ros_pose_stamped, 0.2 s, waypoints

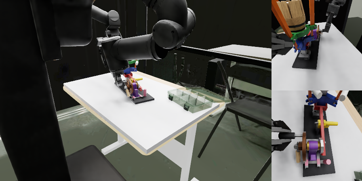R 183 3 91, 34 30 -89, -22 -90 -38, 17. L 345 197 159, -17 -74 -65, 15 63 -76, 0. Camera -279 -695 402, 59 71 -40, 77 -64 0
right_pose: {position: {x: 0.1833, y: 0.0027, z: 0.0914}, orientation: {x: -0.963, y: 0.139, z: -0.149, w: 0.175}}
right_gripper: {position: 0.0170}
left_pose: {position: {x: 0.3447, y: 0.1966, z: 0.1595}, orientation: {x: -0.103, y: -0.902, z: 0.416, w: 0.048}}
left_gripper: {position: 0.0000}

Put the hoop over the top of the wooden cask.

right_pose: {position: {x: 0.1832, y: 0.0027, z: 0.0914}, orientation: {x: -0.963, y: 0.139, z: -0.149, w: 0.175}}
right_gripper: {position: 0.0000}
left_pose: {position: {x: 0.3438, y: 0.1937, z: 0.1599}, orientation: {x: -0.105, y: -0.900, z: 0.420, w: 0.050}}
